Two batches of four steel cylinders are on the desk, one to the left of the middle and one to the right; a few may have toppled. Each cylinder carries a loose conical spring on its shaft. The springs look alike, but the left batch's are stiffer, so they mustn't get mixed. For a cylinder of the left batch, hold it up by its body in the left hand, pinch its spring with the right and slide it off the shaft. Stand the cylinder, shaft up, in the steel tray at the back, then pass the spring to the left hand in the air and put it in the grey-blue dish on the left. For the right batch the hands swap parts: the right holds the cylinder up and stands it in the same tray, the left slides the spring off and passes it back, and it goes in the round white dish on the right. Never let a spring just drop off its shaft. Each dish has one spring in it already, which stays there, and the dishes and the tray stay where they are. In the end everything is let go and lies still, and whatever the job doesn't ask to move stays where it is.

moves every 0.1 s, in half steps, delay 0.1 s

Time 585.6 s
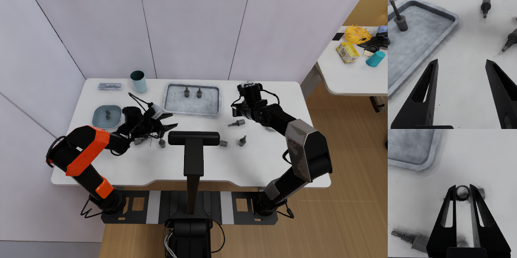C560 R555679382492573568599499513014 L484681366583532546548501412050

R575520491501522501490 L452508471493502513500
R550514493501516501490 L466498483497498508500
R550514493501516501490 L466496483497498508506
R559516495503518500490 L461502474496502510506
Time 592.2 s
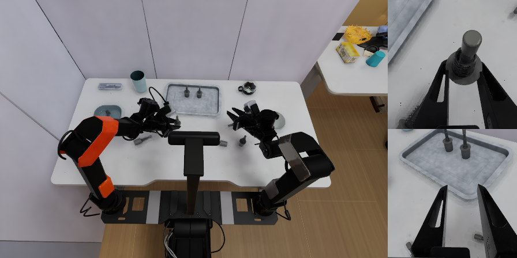C560 R541679378438523575579513560030 L490693370572560534542500409025

R441482491515472507500 L535474527
R456488492510480504500 L529474522
R453490495511480503500 L531476520
R439482495517472506500 L536474526
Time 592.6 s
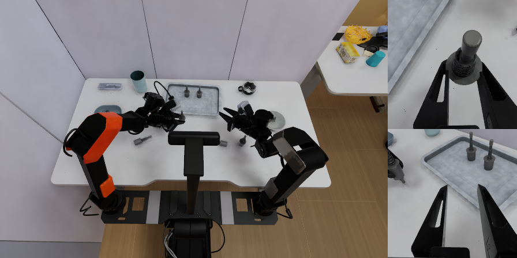C560 R532676376427515567569510572030 L494691374572561533542500409025

R453488498511480506500 L531474523
R458494502510482504505 L528478520
R452488502513478504505 L528478520
R452488505513480504500 L529474522
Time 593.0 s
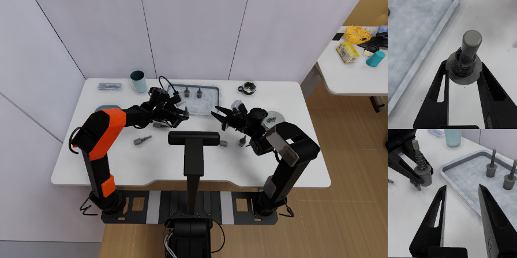C560 R522674376417507555556506583035 L499688378572561533542500409025

R463494508510486504500 L525478517
R469496508508488503500 L521482513
R473498510506490503500 L518484510
R477496508504492501500 L517484509
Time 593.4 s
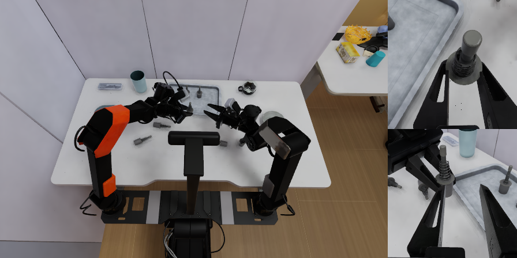C560 R515673377413502548548502587035 L503686381572561533542500409025

R482496507504494501500 L513484507
R484498504504496501500 L513484507
R484500504503494500500 L511484506
R484498504504494501500 L513484504
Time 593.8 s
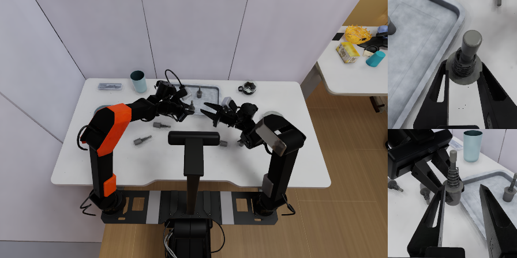C560 R512673378411501545545501589035 L504685383572561533542500409025

R487496507 L511484503
R491500503 L508486503
L506486503
L504488501
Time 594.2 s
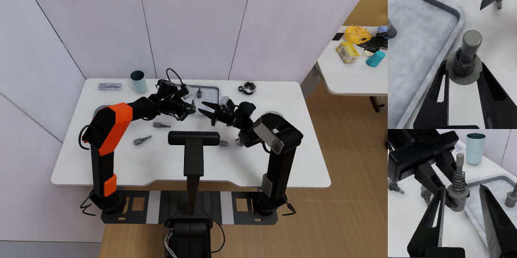C560 R510673379410500544544500590035 L505685383572561533542500409025

L503486500
L503486500
L503486500
L503488500
L503490500
L503492500
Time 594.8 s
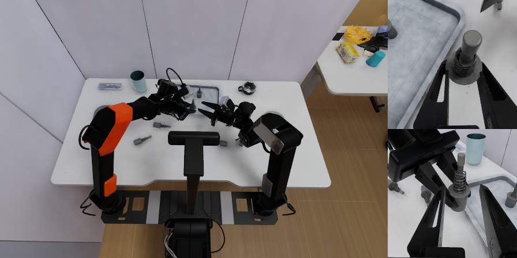C560 R510673379410500544544500590035 L505684383572560533542500409025

L501494499
hold
hold
hold
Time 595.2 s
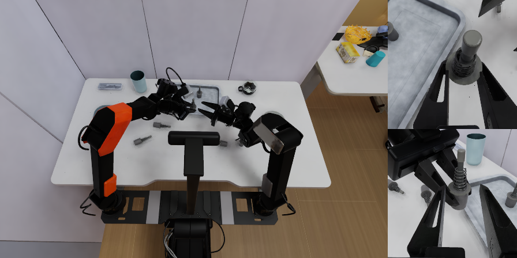C560 R510673379410500544544500590035 L505683383573560534542500409025

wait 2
R486510506
R472518511
R462520515499498499496
R460514517
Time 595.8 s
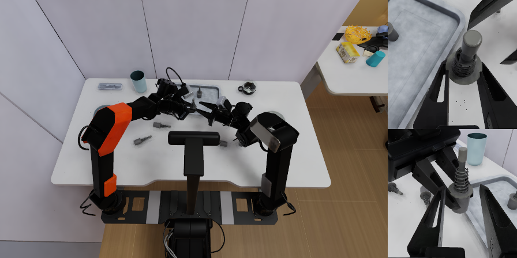C560 R506675381410500543543500590034 L505683383573560534542500409025

R467508515500500500495
R476508510
R486508503499498499479
R493508499499498499480
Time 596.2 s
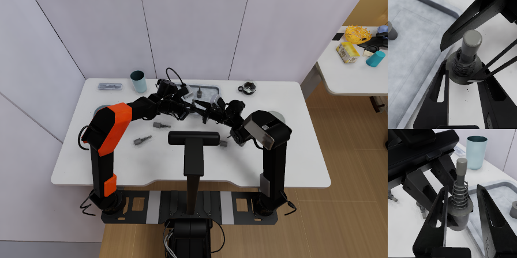C560 R501675383410499544544499590020 L505683383573560533542500409025

R499504499499500499490
R500504500499500499493
R499502499499500499493
R499504499499500499493
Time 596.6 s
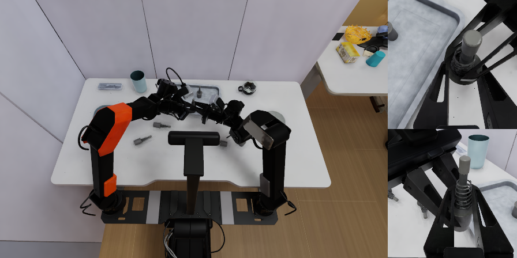C560 R501675383410499544544499590017 L505683383573560533542500409025

R499488499
R499474499
R499454499
R499434499
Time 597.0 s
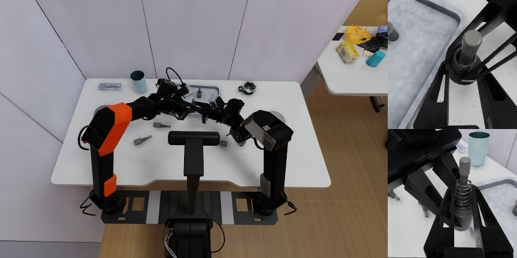C560 R501674383410503544544502590017 L506682384573559534542501409025

R499416499507500504490 L499506499
R499412499507500504490 L499508499
R510442496 L490512518
R521468493 L483512537
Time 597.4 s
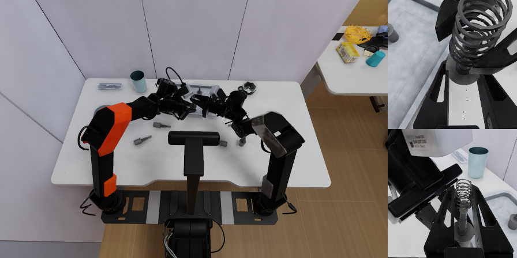C560 R501660382410499543543499590017 L506683383574559532541499409025

R524488493 L470516560500492500490
R524498493 L458524575500484503490
R521500493 L455528577500484503490
R518500496 L455530574501484501490
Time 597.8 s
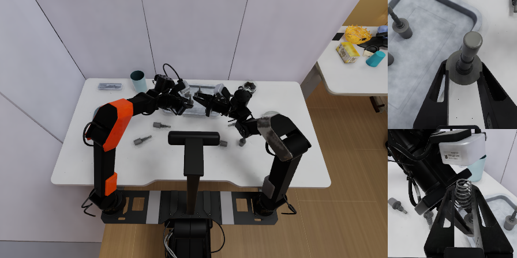C560 R505659381410500543543500590017 L501686394571560536546499411025

R517496497 L454532573500482500490
R516498496 L454532573500482500490
R513498499 L464522555500488500490
R510498499 L464524555500488500490
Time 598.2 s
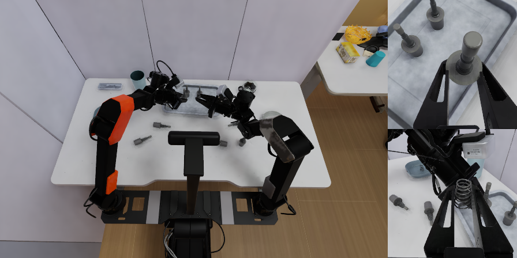C560 R507659380410500543543499590017 L494691405568560543553500415025

R508500500 L461526560500486500490
R508500500 L455530569501482501490
R508500500 L463526553500486503490
R506500500 L467532552499486501490
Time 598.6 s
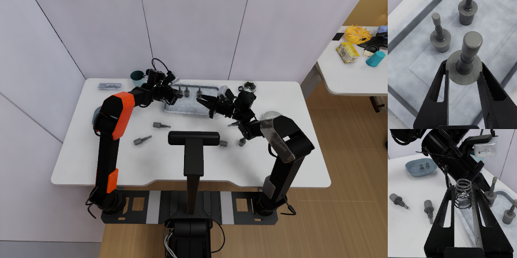C560 R507659380410500543543499590017 L488696415564560548560501420025

R506500500 L467538558500486500490
R506502500 L461548566500484500490
R504502501 L468538548500486500490
R501502501 L478544535499488501490
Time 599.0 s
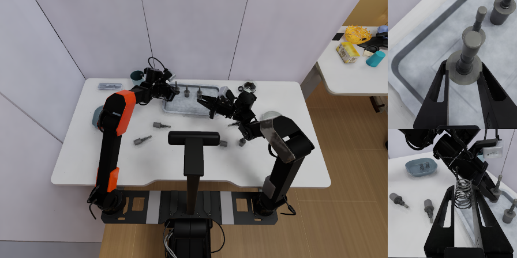C560 R508660379410500543543499590017 L483702424560560553566500425025

R500504503 L488554528499488501490
R496506504500504500490 L494544523501492501490
R493510504 L497538511
R490510501 L497522506500498500517
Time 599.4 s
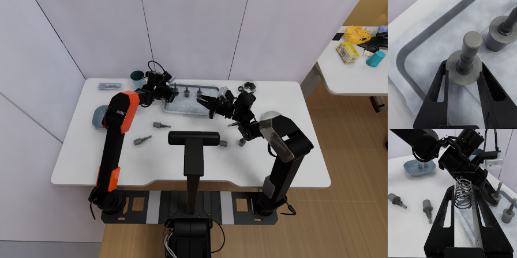C560 R507661380410500544544499590017 L483710428557561555569501428025

R490512504499504501490 L494506506500498500517
R489516506 L486486497500498500512
R486518503500504500490 L480472488
R487516504500506500490 L478444483499496501500
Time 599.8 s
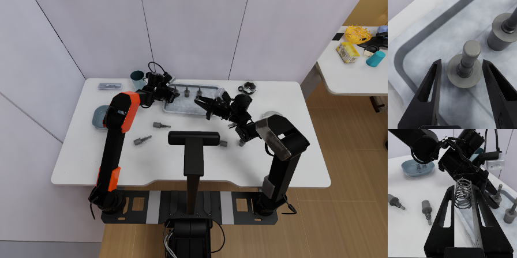C560 R505663381412499547547500588017 L483708427558559556569501428041

R489514503 L473428481496494504500
R489512503500504500490 L473420484499494504500
R489514506 L480412488500494503500
R487514504501504501490 L485412490497492506500
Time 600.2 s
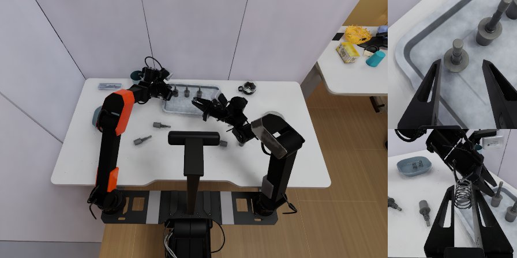C560 R502666381413500549549500587017 L480697423555563554571500429041

R489512506 L490412490497492506500
R491510503500504500490 L496436493499494501500
R493508504 L502444479497496503495
R489508506500504500490 L505446465494494506495
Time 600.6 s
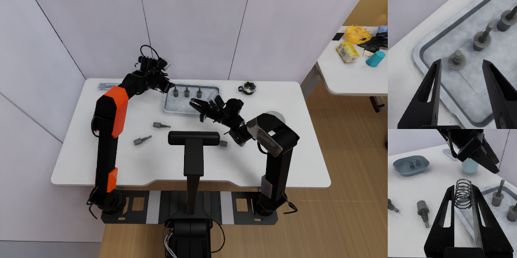C560 R500668382414500551551500586017 L478683421550566556574500433039

R487510507 L509436455496494504500
R490508504 L507446468
R491504506501504501490 L508452459499498501500
R489504508503506503490 L508460445494494506500
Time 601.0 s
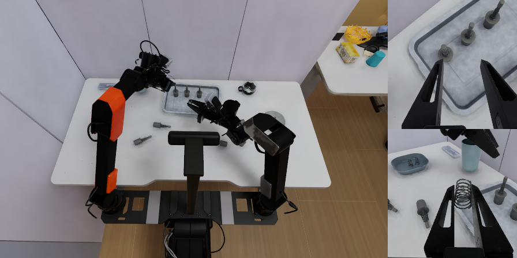C560 R498671383415501553553500585017 L479674414547569555576500435037

R484506507 L513458434494494506500
R489504506500502500490 L513462451
R491502508500504500490 L512464446499498501495
R487502510501506501490 L512472438494494506495
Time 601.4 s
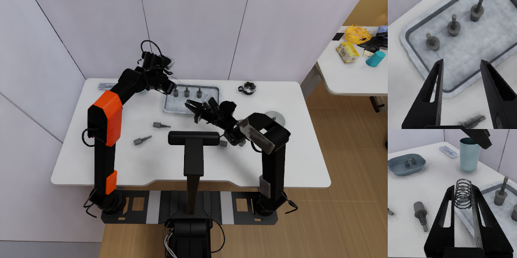C560 R495672384416500555555500584017 L482668404544571555578500438035

R486500511 L518474429494496506500
R487502507 L516476445497498503500
R491498508500504500490 L519484456499498501500
R493498507 L520496466497498503500
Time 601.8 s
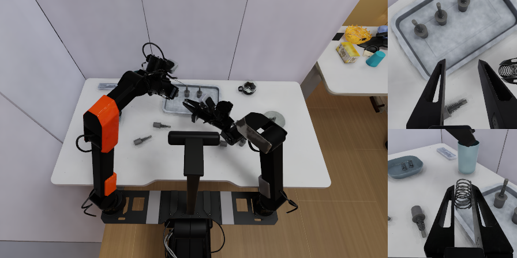C560 R493673385418500557557500582017 L485664394540574554580500440032

R493498507 L524504471
R496500507 L520504478496500504500
R496500507 L516504482
R497500506501504501490 L513504485
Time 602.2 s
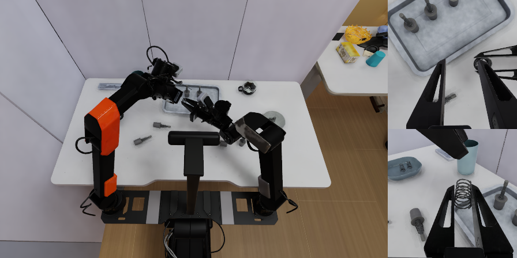C560 R492673386418500557557500582017 L489664389539575553580500440032

R497498506 L510506487497498503500
R497498503 L509504489
R499496504 L509506489
R499498504 L509506489
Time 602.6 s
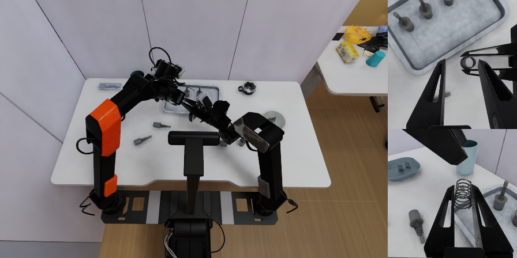C560 R491673387418499558558500582017 L491664387539576553581500441032

R499498504 L504506493
L500504497
L497506500
L497504500
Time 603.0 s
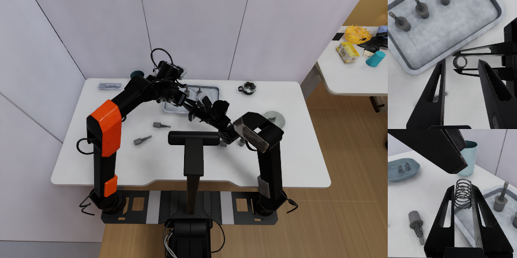C560 R491673387418499558558500582017 L492664386539576552581500441032

L497504500
L497504500
hold
L504520504499498501495
L508538509499498501495
L508542506499500501494
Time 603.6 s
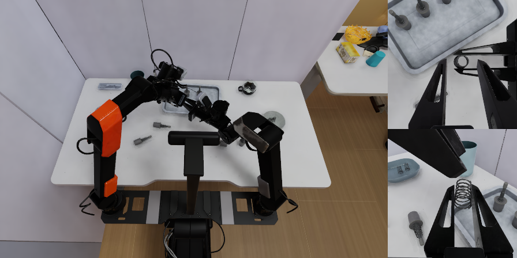C560 R491673387419499558558500581017 L493667387538576553581500442028

L504538504
L503520503500500500481
L501506501500500500482
L500500500500500500491
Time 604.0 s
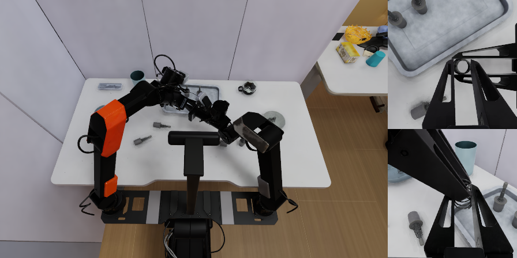C560 R491673387419499558558500581017 L493672387537577552581500442016

L500500500500500500492
L500498500500500500493
L500498500500500500493
R500500500500500500515
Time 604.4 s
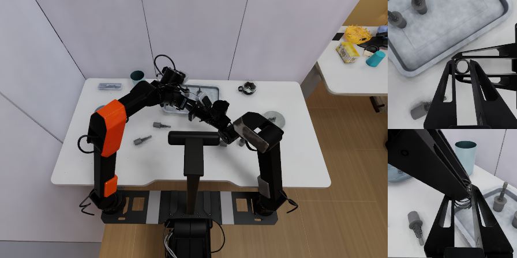C560 R491673387419499558558500581017 L493672387537577552581500442015

R500500500500500500515
R501500499500500500511
hold
hold
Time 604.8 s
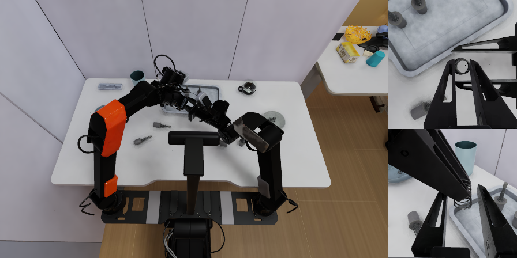C560 R491673387419499558558500581030 L493672387537577552581500442015

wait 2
R516500490 L489488500
R530500479 L480478500
R550504471497500494500 L453484504501498499490
R561504465496498490500 L429496505
R560504470494498491500 L421498505503494500490
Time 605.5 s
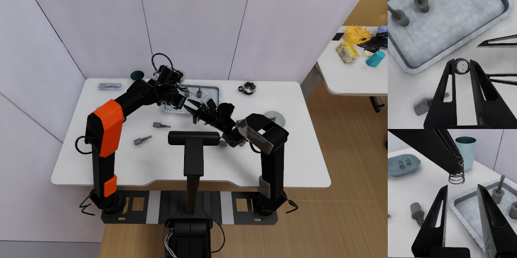C560 R498673382418502557557499582030 L487671387537578551581500441015

R560510472493498490509 L421500505503492500490
R561514471493496487509 L421504502503492497490
R564514471490498487505 L415510502501492499490
R545506481494500491500 L435504502501494499490
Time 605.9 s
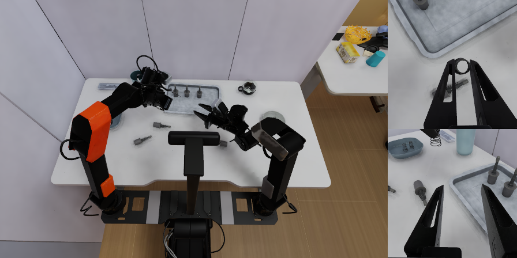C560 R510675377417511555555499583039 L474674387535578552583500444015

R545508481496498493505 L436504504501494499490
R554512475493496490505 L429510502501494499490
R565518475490498487500 L415516502501492499490
R545504481496500493500 L438510502503494500490
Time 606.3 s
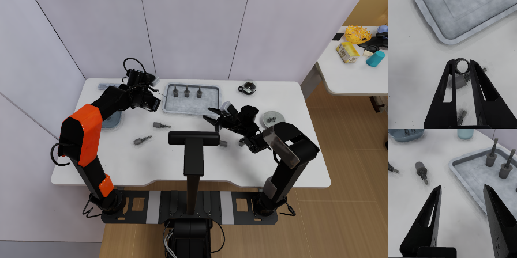C560 R519677372417518552553498585043 L462677387535578553584499446015

R547508482494500491505 L436508504503494500490
R553512474493496490505 L429512502501494499490
R564514474492498489500 L415518502500490500490
R547506482496500493500 L436510504503492500490
